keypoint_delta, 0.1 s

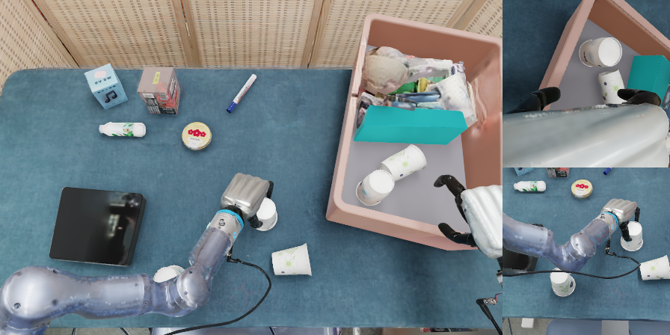R 346 595 156, -28 89 37, -17 -42 89, 66, tips -1 88 128, -10 142 143, -21 77 98, -34 85 78, -49 82 69. L 35 784 199, 36 93 -12, 33 0 94, 55, tips -11 85 129, 0 133 143, 12 80 93, 28 85 80, 45 83 72. Camera 855, 1 93 36, 100 -1 0

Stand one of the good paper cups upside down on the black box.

R500500500501503493498496508t500500499i500499500 L500491499498499497501499505
